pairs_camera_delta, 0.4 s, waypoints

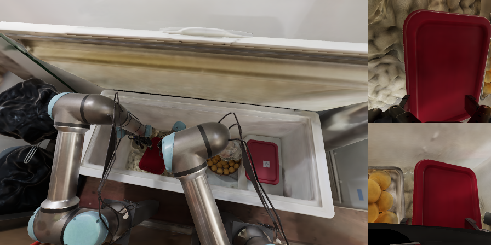R -132 214 1176, -35 61 71, -90 -44 -7, 88. L -272 197 1227, 36 80 48, 82 -3 -57, 87. Camera 1456, -7 -37 -92

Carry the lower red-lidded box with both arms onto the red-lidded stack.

R: position x=-15 y=+9 z=+19 rotation rx=+0.0 ry=-0.1 rz=+0.0 | L: position x=-5 y=+3 z=+7 rotation rx=-1.2 ry=+2.5 rz=-0.2 grip=+1
